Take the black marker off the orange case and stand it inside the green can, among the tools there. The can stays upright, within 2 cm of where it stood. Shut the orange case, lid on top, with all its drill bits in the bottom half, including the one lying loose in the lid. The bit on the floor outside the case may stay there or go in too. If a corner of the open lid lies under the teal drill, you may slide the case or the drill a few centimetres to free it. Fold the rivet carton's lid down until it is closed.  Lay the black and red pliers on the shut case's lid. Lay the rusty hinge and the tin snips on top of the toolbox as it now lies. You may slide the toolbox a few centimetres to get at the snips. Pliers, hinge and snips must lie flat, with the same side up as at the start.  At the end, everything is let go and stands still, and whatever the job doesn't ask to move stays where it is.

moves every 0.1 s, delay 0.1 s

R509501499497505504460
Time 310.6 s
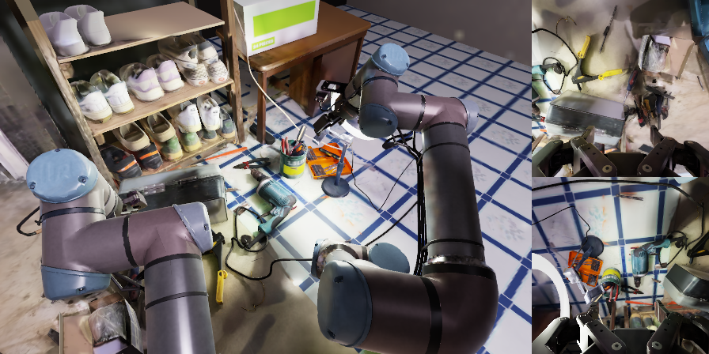C547 R548639429475587542416502445088 L413643345475589539415500447088

R517503498495510508460
R533506496490519516460
R545509494486527522490
R554515492483535528463
R560519491481540532478
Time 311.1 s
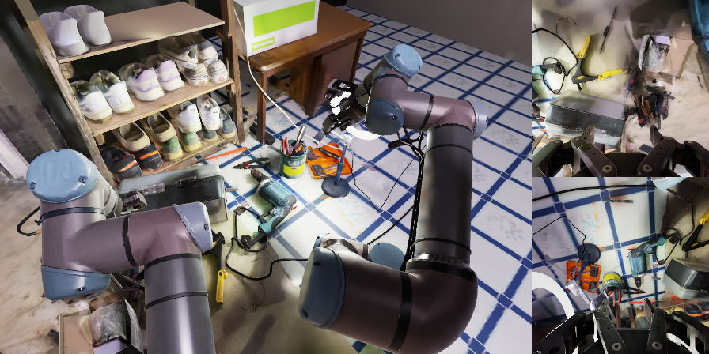C547 R557642428470588538409486461048 L413643345475589539415500447088

R560526491480543535489
R559532491480545536489
R554541491481545538500
R549548491482545539500
R544558493483545540500
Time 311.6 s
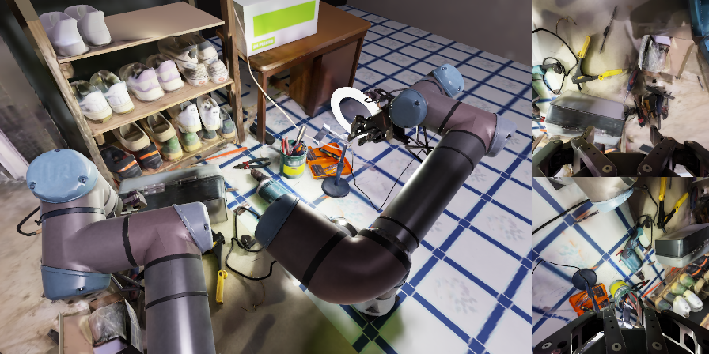C547 R574651425455582537414449509036 L413643345475589539415500447088

R540565495483545540500
R539574502481546539500
R540580509480546537500
R542586520478545533500
R544589529476545529500
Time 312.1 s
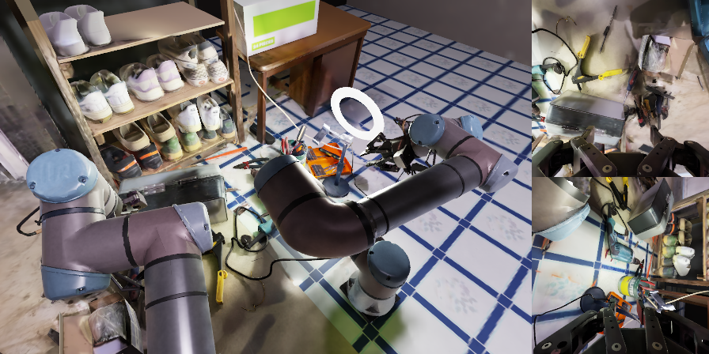C547 R587672426445569547455428554036 L413643345475589539415500447088

R542590542474544525500
R540589551473543523500
R531583564472544524500
R523577573472545526500
R512568581473545529500
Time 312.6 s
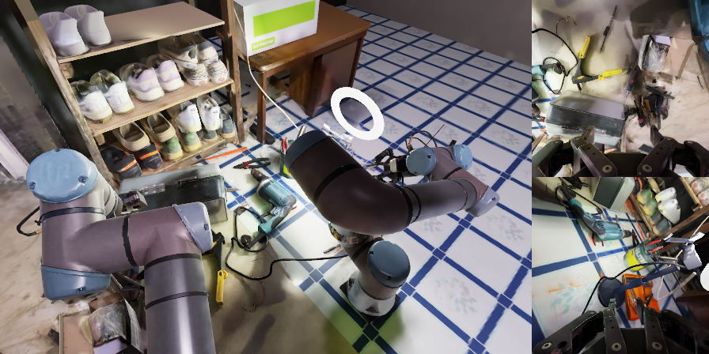C547 R600698440450569552504442581036 L413643345475589539415500447088

R504562589473546532500
R495557596473547535500
R488553602472548538500
R482552606472547540500
R478552611473547542500
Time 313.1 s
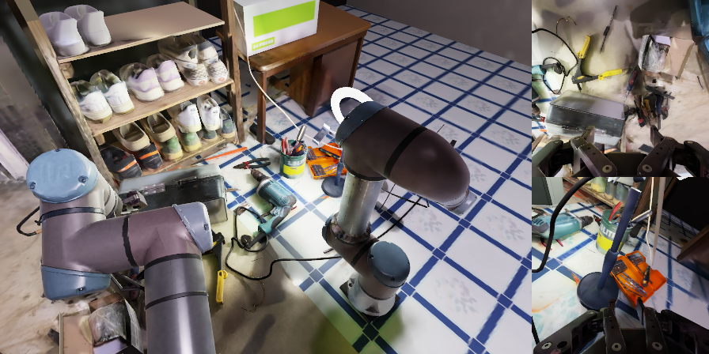C547 R601713462452569555550470581036 L413643345475589539415500447088

R474551605475542539500
R471551599478538535500
R471546584483530528500
R472541567487522521500
R478530545492514514500
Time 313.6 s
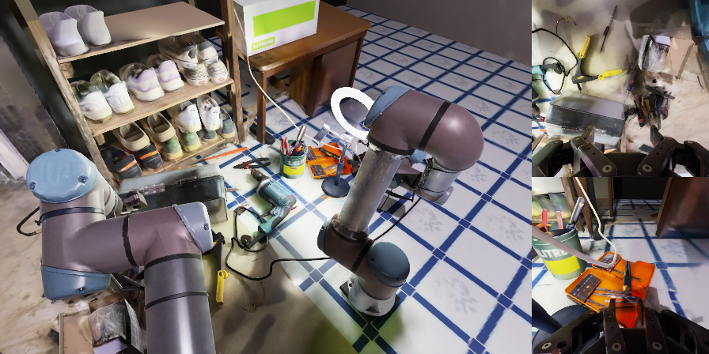C547 R595726488451565558580506560036 L413643345475589539415500447088

R486519527495508508500
R492511514498504504500
R496505507
R498502503
R499501502
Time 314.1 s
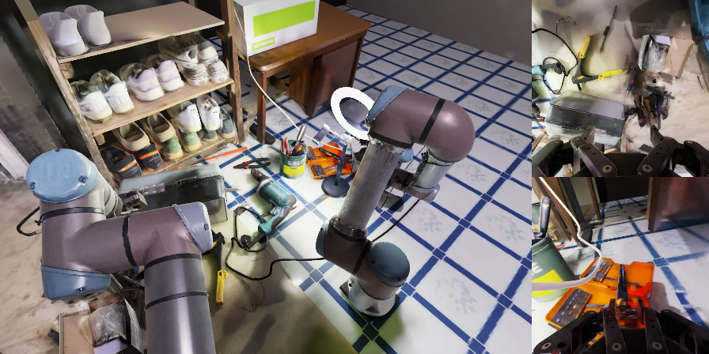C547 R592730494451564559583513554036 L413643345475589539415500447088

hold
hold
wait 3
R494505503500501500500
R487510507500502500500
R484514511
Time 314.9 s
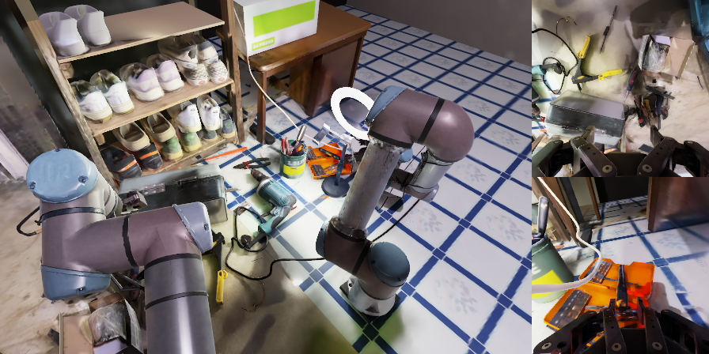C547 R591731495451564560583513554036 L413643345475589539415500447088

R483516514
R485515513
R488513512
R492509509
R495506506
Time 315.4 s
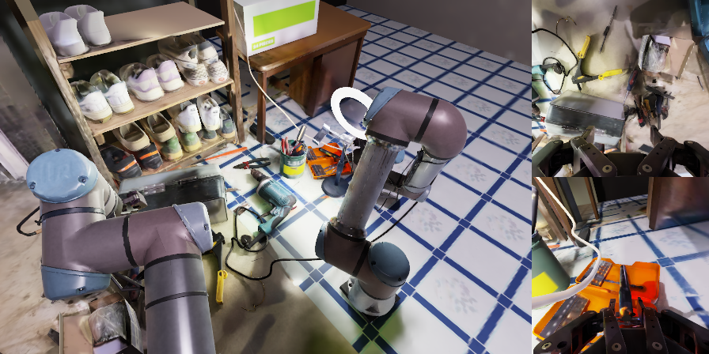C547 R587735499452564560584513553036 L413643345475589539415500447088

R497503503
R498502502
R499501501500500500464
R499501500500500500464
R500500500500500500464
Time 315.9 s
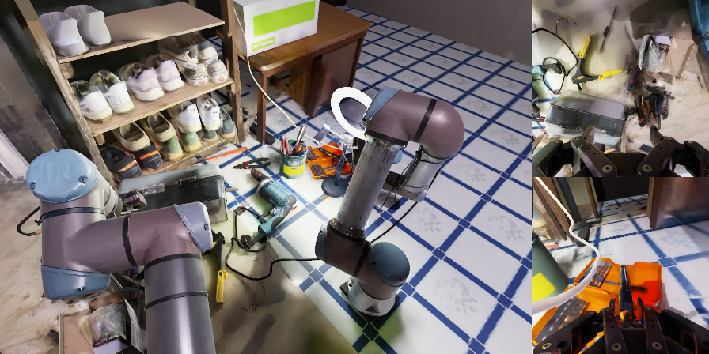C547 R586736500452564560584513553036 L413643345475589539415500447088

hold
R500500500499500500478
R500500500499500500480
R500500500499500500480
R500500499500500500480
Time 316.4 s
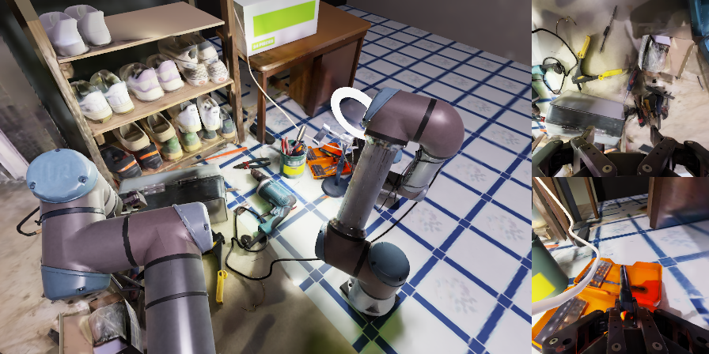C547 R586736500452564560584514553020 L413643345475589539415500447088

hold
hold
hold
hold
hold
hold
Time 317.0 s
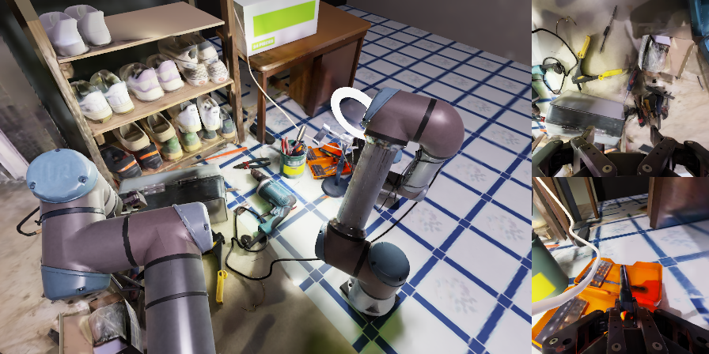C547 R586736500452564560584513553020 L413643345475589539415500447088

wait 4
R508492501
R515483502
R524474510
R530467519
R528464525
R525463528499500500490
R514454535493499501490
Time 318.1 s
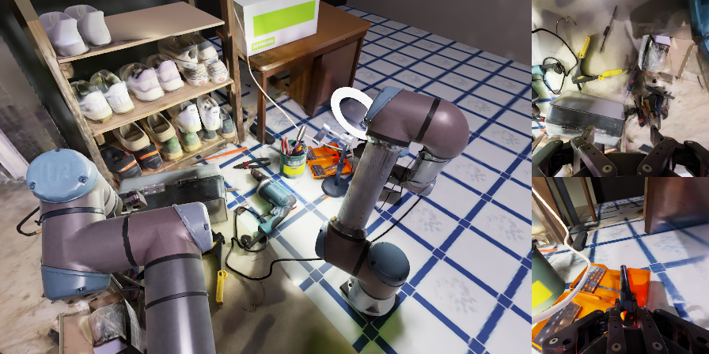C547 R593728504452564560584514553020 L413643345475589539415500447088

R504445541488497501490
R491436544480494502490
R481428545474492503490
R474421533473489501490
R468415520474487500490
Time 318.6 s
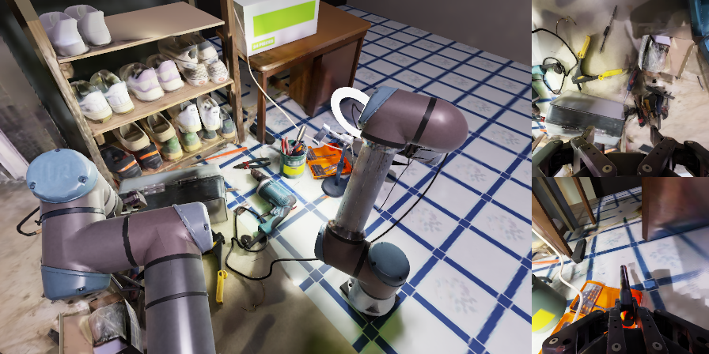C547 R593712517448572545581525553020 L413643345475589539415500447088

R465409499479484497490
R464405482484482495490
R462403468489481493490
R461403458492481492490
R454406456494484490490
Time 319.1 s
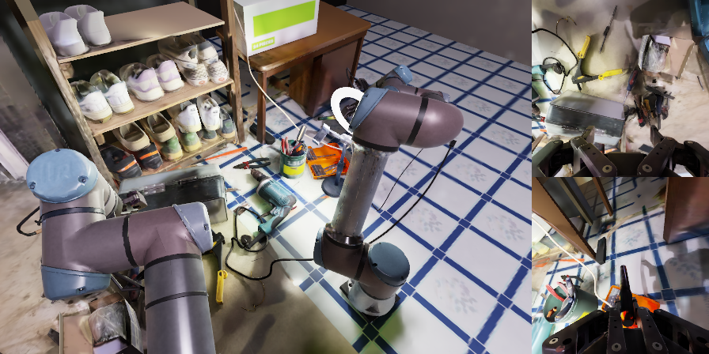C547 R582685514445581521572533561020 L413643345475589539415500447088

R448410455494486488490
R441422460493490484490
R435432464493494481490
R431451463491492472490
R428466460490490464490
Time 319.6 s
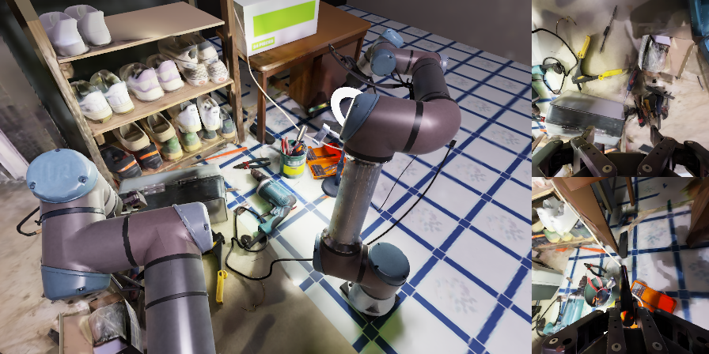C547 R566662502457590509569527567020 L413643345475589539415500447088

R429483456488485457490
R431494453486481452490
R436505453484478451490
R439512453482477451490
R447516457482478456490
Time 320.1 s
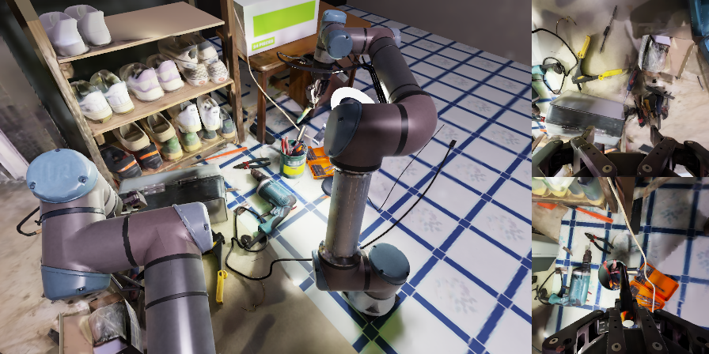C547 R545659489501600490564507577020 L413643345475589539415500447088

R453519461482480461490
R464521470485484470490
R473522478488488478490
R482517486493493486490
R489511492496496492490
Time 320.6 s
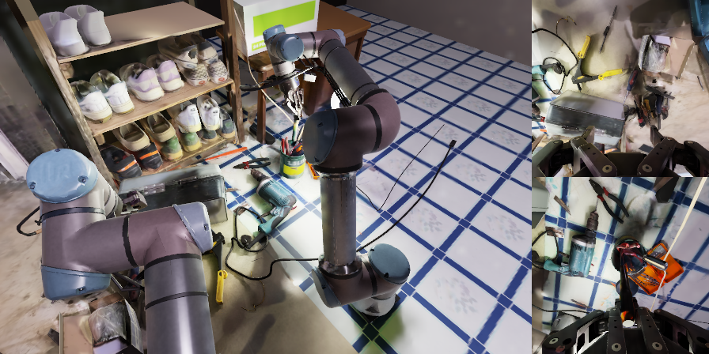C547 R533666479537590478551501586020 L413643345475589539415500447088

R494506496498498496490
R497503498
hold
hold
hold
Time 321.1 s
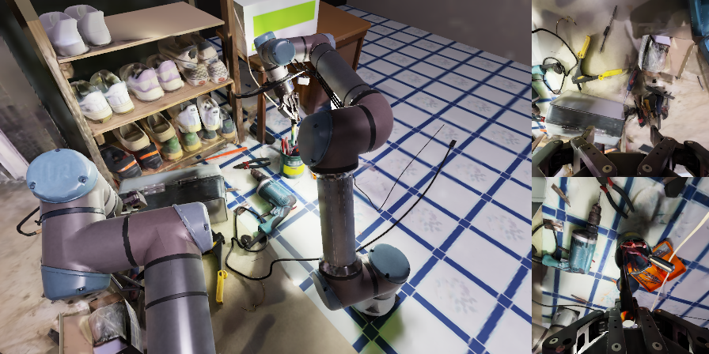C547 R532667478540589477549500587020 L413643345475589539415500447088

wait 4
R502509500
R504518500
R504530500
R504538499
R503543499
R502547499
R501552497
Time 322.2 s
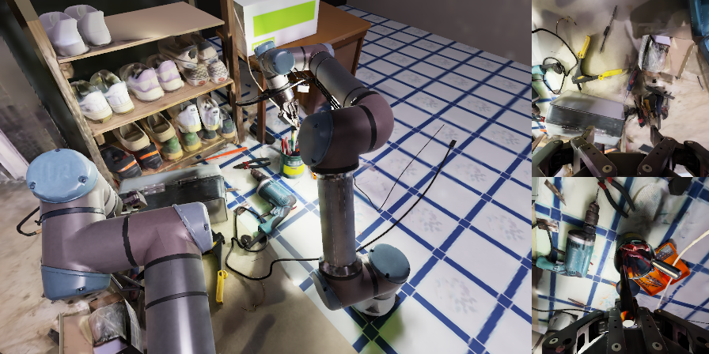C547 R532678478540589477549501587020 L413643345475589539415500447088

R501556495
R500558494
R500558493
R500550494
R499542495
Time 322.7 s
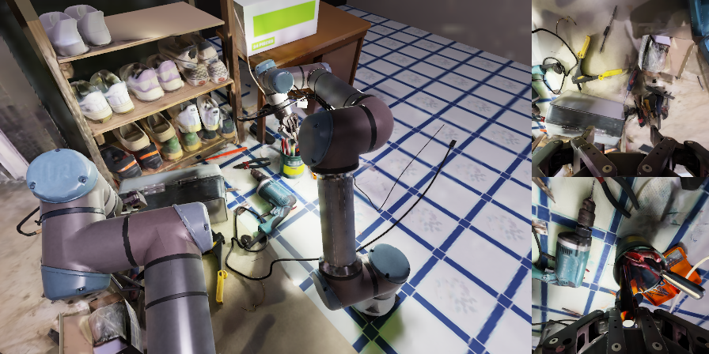C547 R532694477540589477549500587020 L413643345475589539415500447088

R499533496
R499527497
R500519498
R500513499
R500508499500500499516
